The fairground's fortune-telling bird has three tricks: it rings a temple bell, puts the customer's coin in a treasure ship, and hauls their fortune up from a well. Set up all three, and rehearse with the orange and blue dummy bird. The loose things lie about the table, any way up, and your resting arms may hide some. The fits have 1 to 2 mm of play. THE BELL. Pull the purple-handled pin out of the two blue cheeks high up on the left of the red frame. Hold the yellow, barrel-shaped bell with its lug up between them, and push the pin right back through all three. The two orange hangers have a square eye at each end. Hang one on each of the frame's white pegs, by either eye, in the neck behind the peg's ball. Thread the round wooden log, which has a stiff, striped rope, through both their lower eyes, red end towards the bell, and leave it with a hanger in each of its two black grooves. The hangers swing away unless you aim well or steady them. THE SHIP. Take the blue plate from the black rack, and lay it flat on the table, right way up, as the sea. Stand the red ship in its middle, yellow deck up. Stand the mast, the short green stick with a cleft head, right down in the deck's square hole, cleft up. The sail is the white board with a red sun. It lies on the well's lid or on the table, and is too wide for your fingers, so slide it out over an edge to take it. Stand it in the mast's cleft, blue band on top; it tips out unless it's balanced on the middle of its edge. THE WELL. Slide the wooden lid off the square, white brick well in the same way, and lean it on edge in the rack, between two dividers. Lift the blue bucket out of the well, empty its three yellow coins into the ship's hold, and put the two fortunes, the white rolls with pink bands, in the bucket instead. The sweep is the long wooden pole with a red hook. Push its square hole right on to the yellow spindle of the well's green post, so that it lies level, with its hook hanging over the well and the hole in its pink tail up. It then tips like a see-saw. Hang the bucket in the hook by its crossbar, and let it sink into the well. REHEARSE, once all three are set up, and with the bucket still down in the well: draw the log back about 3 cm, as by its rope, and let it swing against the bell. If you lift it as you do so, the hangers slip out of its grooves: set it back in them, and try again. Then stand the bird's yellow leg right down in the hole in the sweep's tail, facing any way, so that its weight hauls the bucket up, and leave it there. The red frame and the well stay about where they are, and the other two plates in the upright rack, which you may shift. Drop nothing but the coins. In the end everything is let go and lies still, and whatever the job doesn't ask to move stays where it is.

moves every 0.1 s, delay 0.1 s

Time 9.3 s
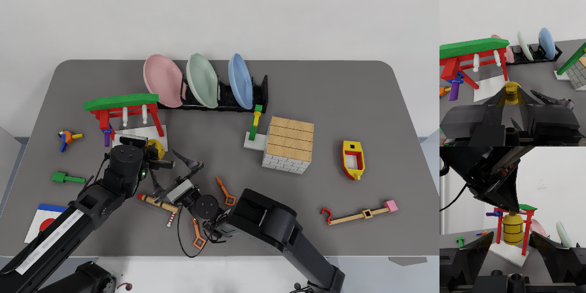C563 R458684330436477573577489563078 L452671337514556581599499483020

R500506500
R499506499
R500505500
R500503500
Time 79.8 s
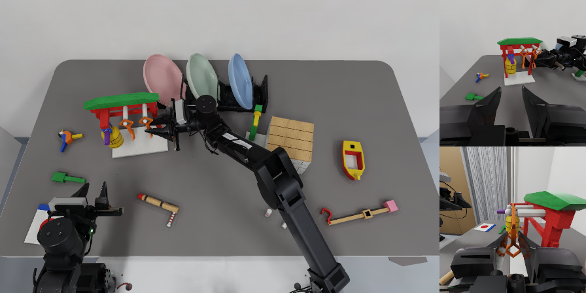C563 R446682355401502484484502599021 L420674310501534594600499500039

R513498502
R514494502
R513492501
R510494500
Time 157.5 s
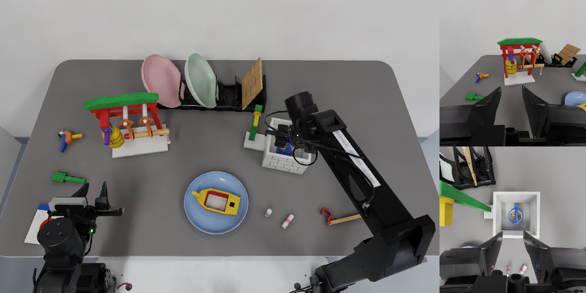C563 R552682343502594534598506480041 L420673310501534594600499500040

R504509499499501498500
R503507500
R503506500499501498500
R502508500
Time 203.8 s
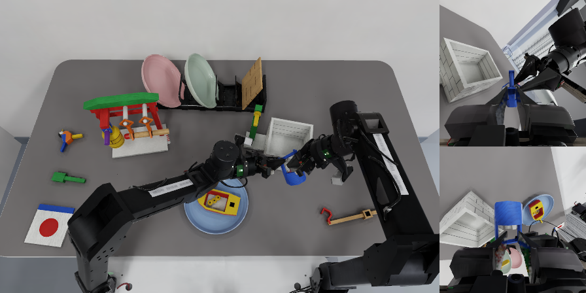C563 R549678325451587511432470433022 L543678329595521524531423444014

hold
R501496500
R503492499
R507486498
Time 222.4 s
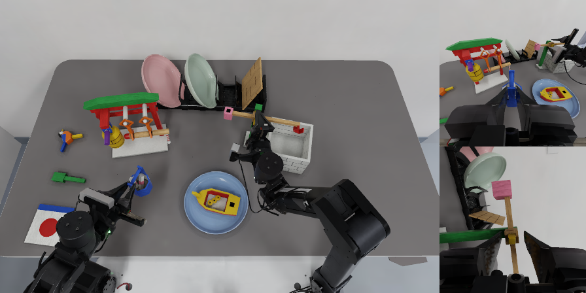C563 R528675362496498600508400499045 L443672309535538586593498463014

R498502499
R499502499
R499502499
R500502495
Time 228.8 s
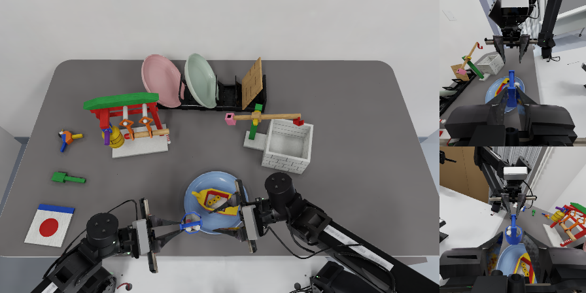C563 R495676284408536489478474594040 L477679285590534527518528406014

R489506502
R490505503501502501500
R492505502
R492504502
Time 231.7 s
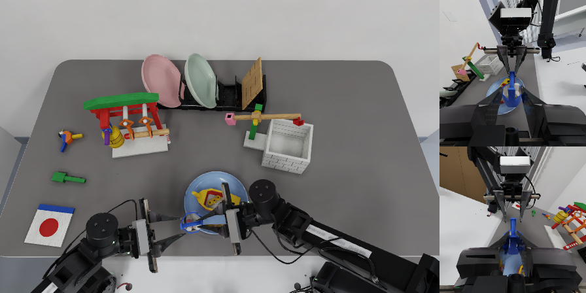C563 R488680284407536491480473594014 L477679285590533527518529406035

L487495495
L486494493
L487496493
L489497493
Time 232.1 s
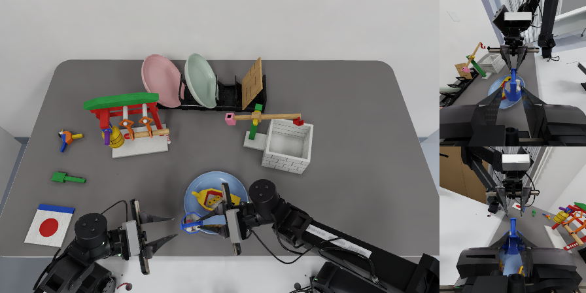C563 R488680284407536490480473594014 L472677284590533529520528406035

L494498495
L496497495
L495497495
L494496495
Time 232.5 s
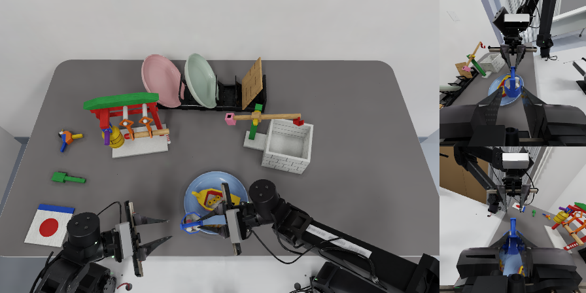C563 R488680284407536490480473594014 L469676283590534528519528406035

L494497495
L494497495
L496497496
L499498496
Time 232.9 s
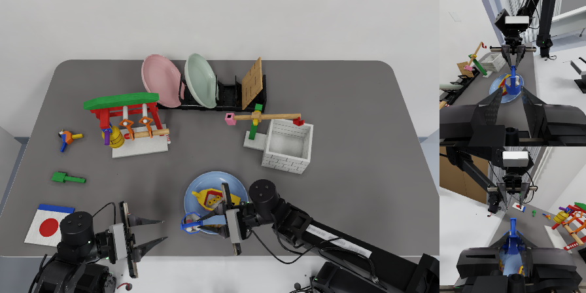C563 R488680284407536490480473594014 L466675282590534529519528406035

L501499497
L501499498
hold
R510497500500504501490 L496499503499497500505
R520494500501508501490 L491499507497493500505
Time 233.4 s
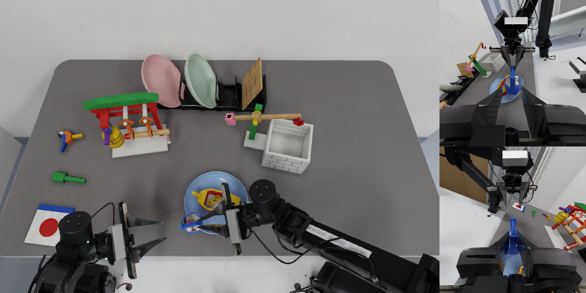C563 R488679284407535491480472594014 L466675282590534528519528406036

R534495504501516502490 L484498512495486500500
R544498506500523502490 L480497515495482500500
R549500512499528503490 L475496519494477499500
R551500518498531504490 L472497522494474499500
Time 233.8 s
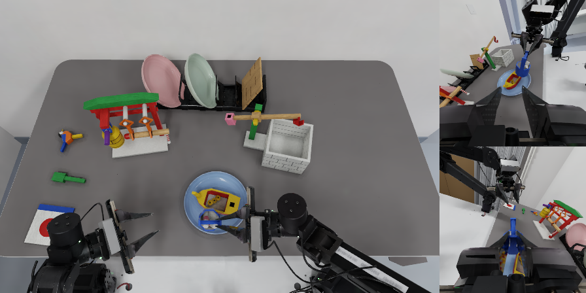C563 R501675284405530511502469595014 L459674287583535544538524411039

R549500525496533504490 L470497522494472498500
R546499530495534505490 L469496522495471498500
R545496534494534504490 L468497523496471497500
R545492537493534504490 L467497524497470496500
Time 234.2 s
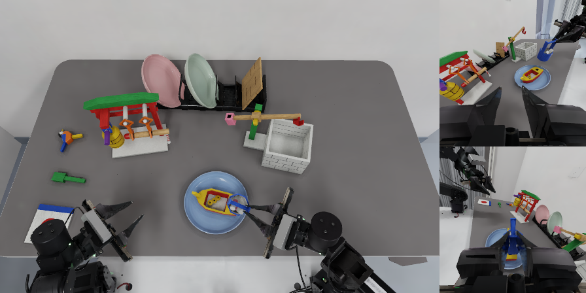C563 R518673293415524548541473587014 L447673295563537568567518428039

R547491534494534505490 L466498524498470494500
R549491531495534505490 L465499524498470493500
R553497525495534505490 L464500523498470493500
R556502520495534505490 L463500522499469493500
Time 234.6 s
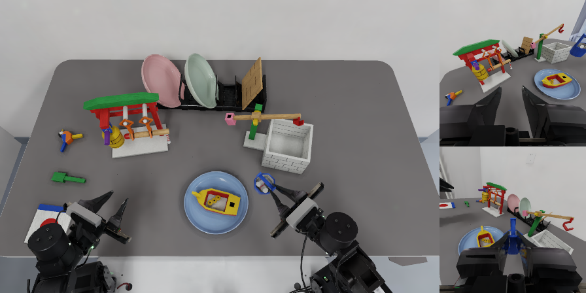C563 R535670306441524577575482564014 L435673303536537586590510457039

R555504519495534506490 L466501519500472493500
R554503520496534507490 L468500517501474493500
R549496528496533507490 L475499513502479494500
R544489536496532507490 L480498509502484496500
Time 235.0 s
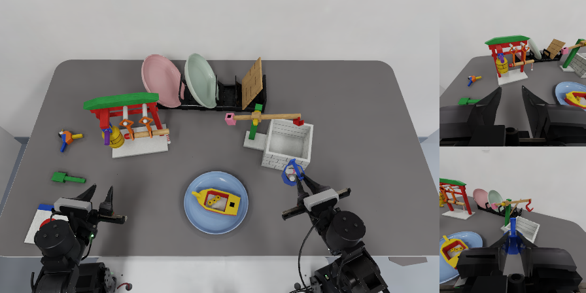C563 R553671314475528593596491528014 L424674308510536593599502489039

R537484546497529507490 L488498505502490497500
R532484552498526506490 L494498503502495499500
R522489551499522505490 L497498502
R514493548499519504490 L498498502
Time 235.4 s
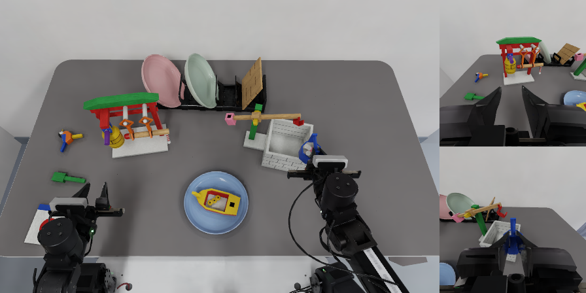C563 R564668333505535594600499495014 L420674309501535594600499499039

R506497536500514503490 L498498501
R500499525501510502490 L498499501
R497500513501506501490
R496499506501504500490
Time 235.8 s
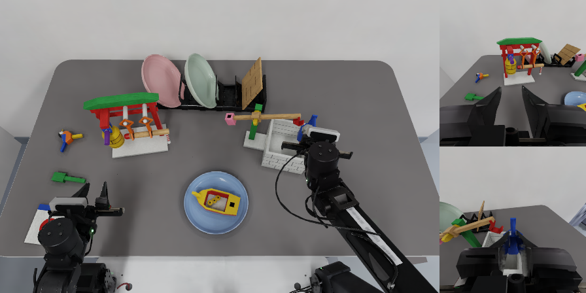C563 R564668346516537591598502482014 L420674310501534594600499500039

R499498502501503499490
R503497501502503499490
R505498500501503500490
R504498500501503500490
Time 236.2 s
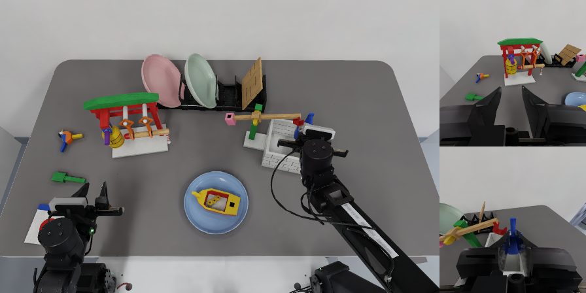C563 R562668347517537591598503481014 L420674310500534594600499500039

R504500500
R504499500
R503499500
R502499500
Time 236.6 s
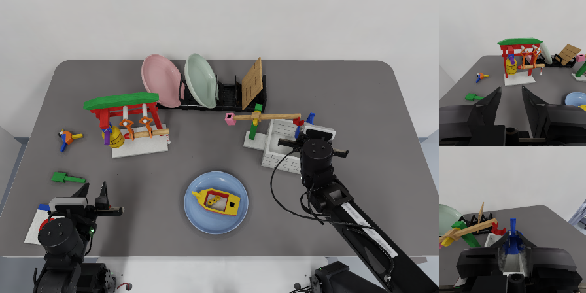C563 R563668347519536591598503479014 L420674310500534594600499500039

hold
hold
hold
R499500501500499499490
R497500503500498499490
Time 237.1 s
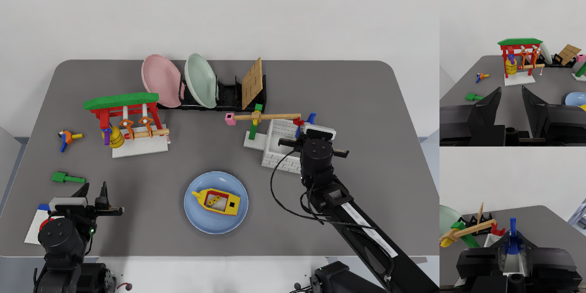C563 R563668347519536591598503478014 L420674310500534594600499500039

R492502504500497500490
R488503505500496500490
R485503504500497500490
R484503504
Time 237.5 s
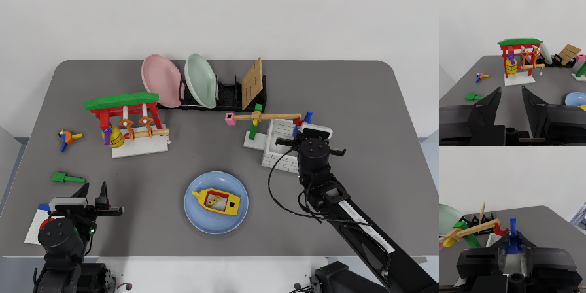C563 R561668349517536592598502481014 L420674310500534594600499500039

R487502503
R491502502
R496504501
R499506501
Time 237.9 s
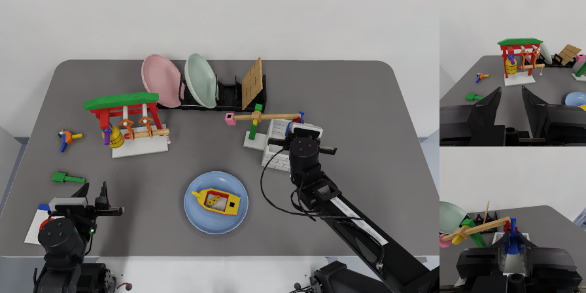C563 R556670350516536592598502482014 L420674310500534594600499500039

R500510500
R500514499
R498516499
R497517499
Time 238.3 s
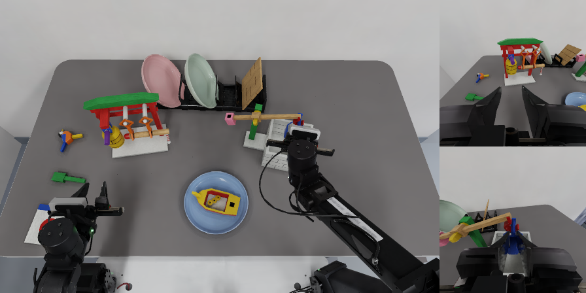C563 R556673350516536592598502482014 L420674310500534594600499500039

R497519498
R497520498
R498521499
R499520500
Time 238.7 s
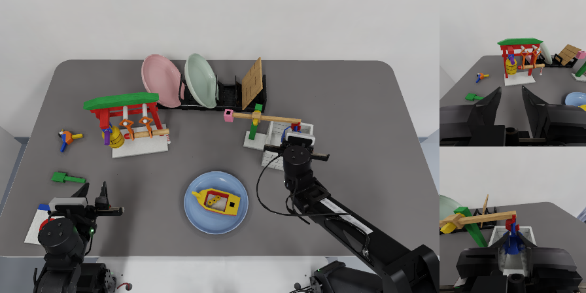C563 R555680350516536592598502482014 L420674310500534594600499500039

R500514499
R500511499
R500511500
R500512499
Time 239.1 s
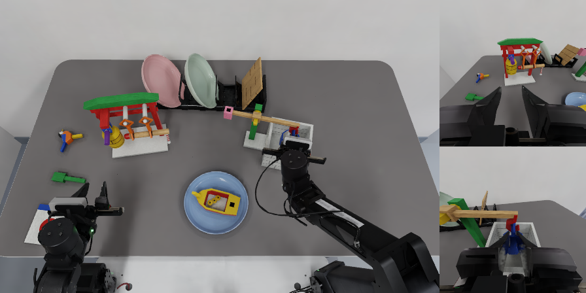C563 R555685350516535592598502482014 L420674310500534594600499500039

R500511499
R500509499
R500509499
R500509499
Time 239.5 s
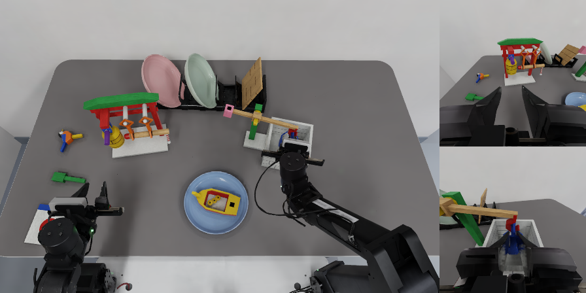C563 R555688350516535592598503481014 L420674310500534594600499500039

R500510499
R500507498
R500504498
R500503499
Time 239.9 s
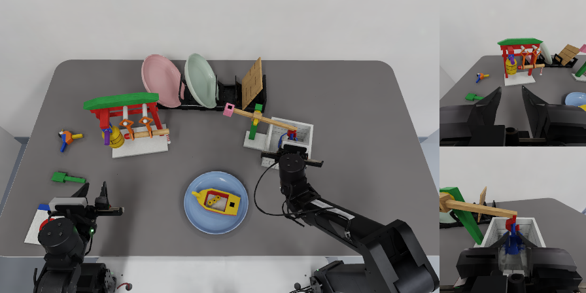C563 R555690350516535592598503481014 L420674310500534594600499500039

R500503499
R500503498
R500503498
hold
hold
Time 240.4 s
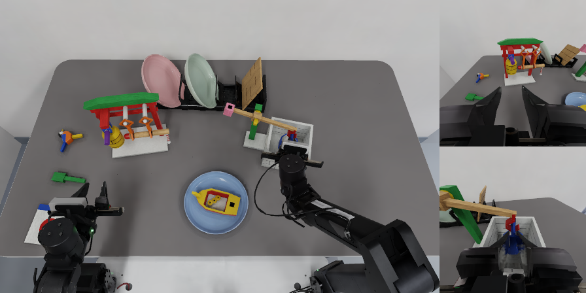C563 R555691350517536592598502481014 L420674310500534594600499500039

hold
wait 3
R499500500500500500516
R499500500500500500516
R500500500500500500512
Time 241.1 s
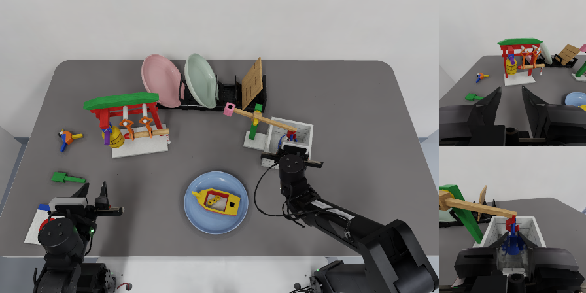C563 R555691349516536592598502482022 L420674310500534594600499500039

hold
hold
hold
hold
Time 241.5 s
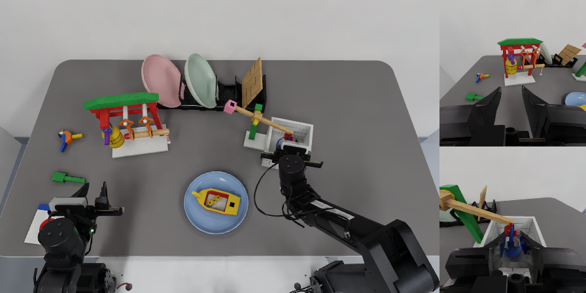C563 R555691349516536592598502482028 L420674310500534594600499500039

R500498496
R499497492
R497497487
R497498485
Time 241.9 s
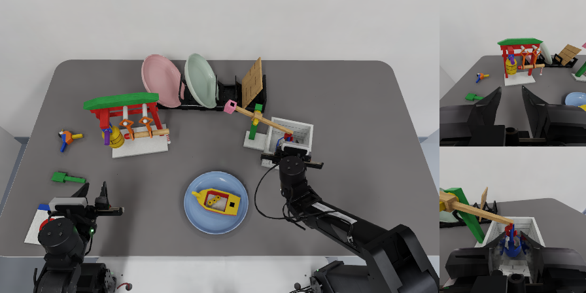C563 R554689348516535592598503482028 L420674310500534594600499500039

R498498486
R500499488
R501500493
R501500494
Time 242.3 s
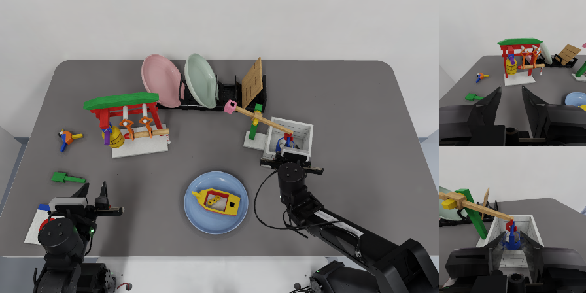C563 R553688343516535592598503482028 L420674310500534594600499500039

R499500493
R499499492
R500499492
R500500492
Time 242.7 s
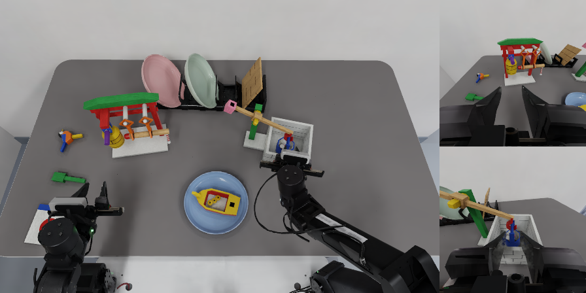C563 R553687341515535592598503482028 L420674310500534594600499500039

R500501495
R501501497
R501501498
R501501499
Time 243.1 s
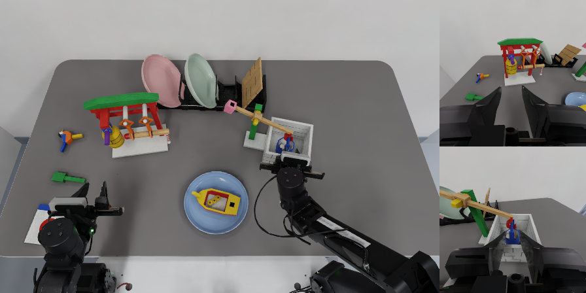C563 R552686339516535592598503482028 L420674310500534594600499500039

R501502499
R501502499
hold
hold
hold
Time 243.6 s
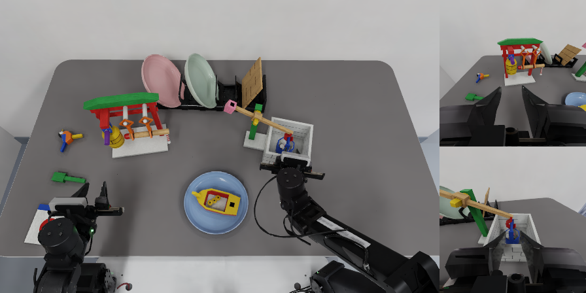C563 R553687339516535592598503482028 L420674310500534594600499500039

R504498492499499500511 L495502503496498498517
R508494485499497500511 L490505505492495496517
R513490475498494500506 L483509508487492492509
R516489468498492500500 L479513510484490489500
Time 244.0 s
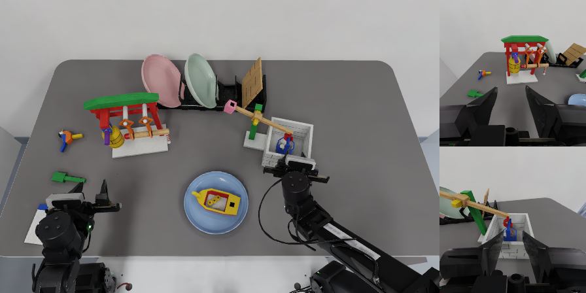C563 R555684335514536592599504483039 L416675311496540591600496506055

R519487460498491500500 L475516511481487486500
R521488455497489499500 L474516511480486485500
R520489457498489498500 L473517511480485484500
R516492460498489497500 L475518510480484483500
